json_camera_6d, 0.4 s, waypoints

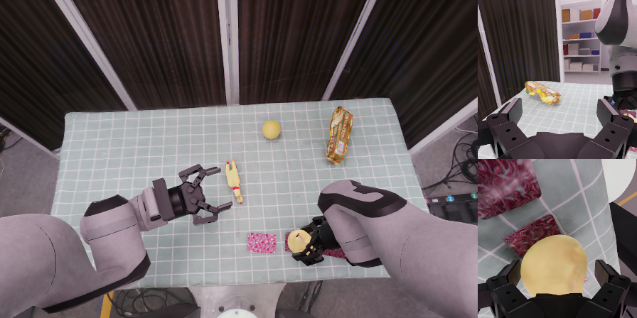R 177 246 849, -56 40 73, -39 64 -66, 85. L -37 71 732, 94 -29 19, 33 90 -29, 85. Camera 915, -1 -38 -92
{"right": {"position": [0.177, 0.246, 0.849], "rotation": [0.728, 0.654, 0.206, -0.393, 0.643, -0.657], "gripper": 0.085}, "left": {"position": [-0.037, 0.071, 0.732], "rotation": [0.088, -0.338, -0.937, 0.333, 0.896, -0.292], "gripper": 0.085}}

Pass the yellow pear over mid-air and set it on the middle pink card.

{"right": {"position": [0.211, 0.221, 0.801], "rotation": [0.727, 0.654, 0.207, -0.393, 0.644, -0.657], "gripper": 0.085}, "left": {"position": [-0.038, 0.070, 0.732], "rotation": [0.088, -0.338, -0.937, 0.335, 0.896, -0.292], "gripper": 0.085}}
